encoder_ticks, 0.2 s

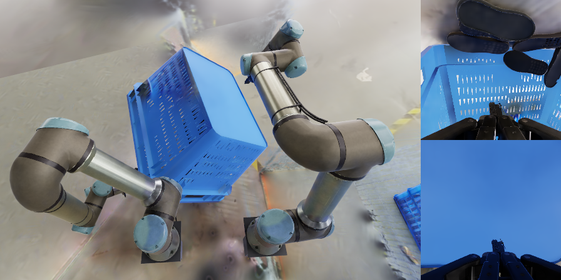R joints -85 -103 -87 -69 111 81, 630 -199 680, 15 39 -91, 94 24 25, 1. L joints -16 -128 -137 -65 50 165, 343 298 318, 45 -81 -39, 89 45 9, 1. Camera -154 12 1458, 52 -2 -85, -5 -100 -1
1085,873,1062,1258,3316,2967,1,1868,593,484,1313,2612,3930,1

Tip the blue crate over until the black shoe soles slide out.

1085,873,1062,1258,3316,2967,0,1811,586,523,1331,2547,3878,2
